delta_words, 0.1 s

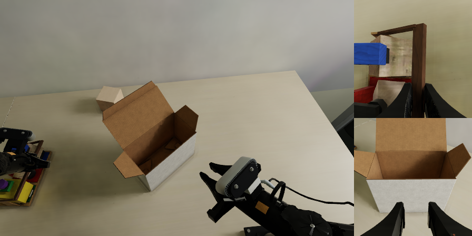R 78 475 170, -61 46 65, 73 1 68, 29. L -474 624 265, -20 88 43, 97 23 -2, 14. Camera 723, 0 82 57, 100 0 0

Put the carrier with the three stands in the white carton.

R right 0 tipaway 0 open 1 L left 16 up 25 away 6 tipaway 6 cw 1 tipright 3 close 3
